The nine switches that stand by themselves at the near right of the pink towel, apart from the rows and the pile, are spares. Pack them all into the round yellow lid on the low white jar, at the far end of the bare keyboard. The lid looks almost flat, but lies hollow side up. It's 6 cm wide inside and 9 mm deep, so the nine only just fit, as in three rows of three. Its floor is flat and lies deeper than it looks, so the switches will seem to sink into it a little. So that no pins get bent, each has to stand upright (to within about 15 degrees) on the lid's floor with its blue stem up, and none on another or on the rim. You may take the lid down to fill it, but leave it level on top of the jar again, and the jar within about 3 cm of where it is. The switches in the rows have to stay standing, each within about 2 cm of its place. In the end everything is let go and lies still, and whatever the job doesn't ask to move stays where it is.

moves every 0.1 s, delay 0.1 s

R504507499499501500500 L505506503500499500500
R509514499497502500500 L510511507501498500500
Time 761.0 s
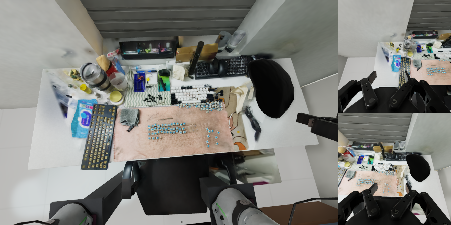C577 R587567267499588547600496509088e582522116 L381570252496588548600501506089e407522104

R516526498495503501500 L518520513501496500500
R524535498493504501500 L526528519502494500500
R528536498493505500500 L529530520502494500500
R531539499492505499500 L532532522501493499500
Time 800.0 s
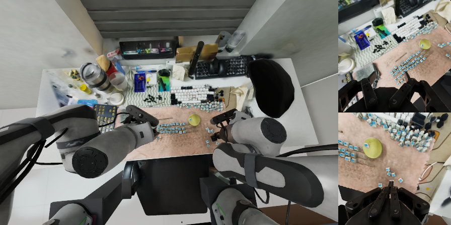C577 R568667261499600501592501539003e575502212 L482651271522591535585500448088e430507197

R476499525499494499497
R475502526498493499497
R471503531498493499497
R477505526498494498497
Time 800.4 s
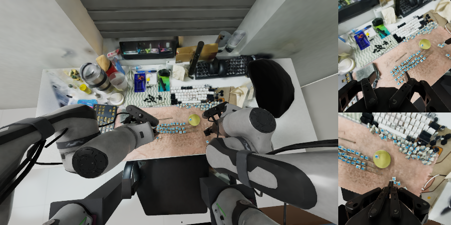C577 R560665268498600502590501544003e572502212 L482651271522591535585500448088e430507197

R475507527498494498497
R473508528498493498497
R472508530498493498497
R480508524498495498497
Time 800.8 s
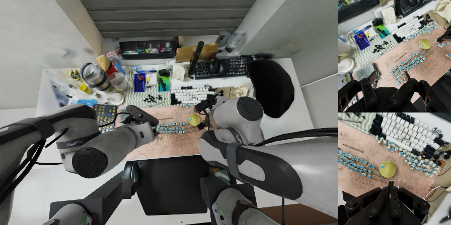C577 R552664275498600502587501549003e569503214 L482651271522591535585500448088e430507197

R483512520498496498497
R486516517497497498497
R490515513497498498497
R493516509498498498497
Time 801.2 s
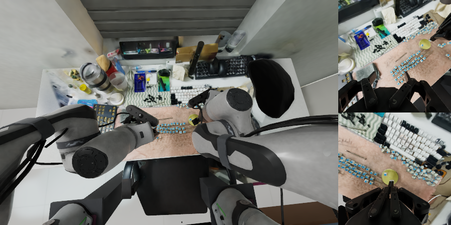C577 R547665280498600501586501551003e567506217 L482651271522591535585500448088e430507197

R496517506498498498497
R498518503
R498518503
R498518504
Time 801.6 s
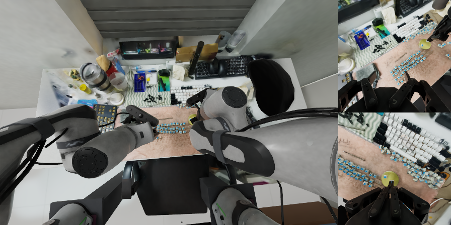C577 R547668280499600500586501551003e566507220 L482651271522591535585500448088e430507197

R498519505
R499516508
R500513510
R501511512
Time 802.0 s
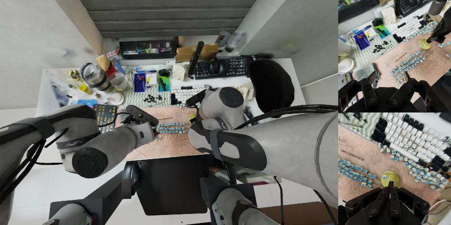C577 R546670280499600499586502551003e565509222 L482651271522591535586500448088e430507197

R502509513
R503508512
R503508511
R503509509
